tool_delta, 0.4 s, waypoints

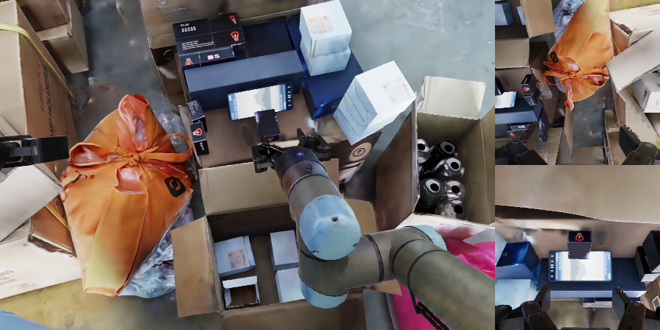R 67 712 378, -15 60 78, -98 0 -19, 70. L -289 472 233, -3 87 49, -100 1 -7, 88. Camera 1200, 0 91 41, 100 0 0

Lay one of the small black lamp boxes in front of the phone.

done
